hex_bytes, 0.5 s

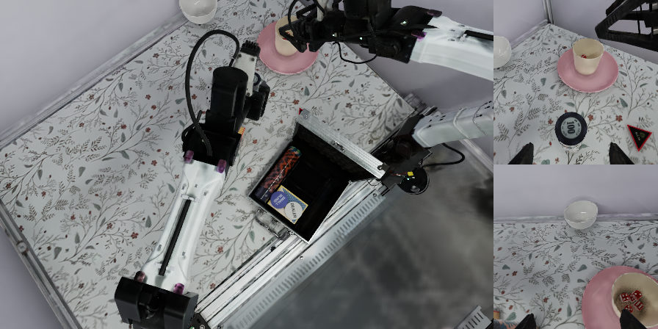R 111 533 466, -69 51 51, 65 12 75, 64. L 7 550 323, 27 52 81, 95 0 -32, 64. Camera 759, 0 97 23, 100 0 0

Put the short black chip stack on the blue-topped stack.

8008008008008008005378058058057FB809804532
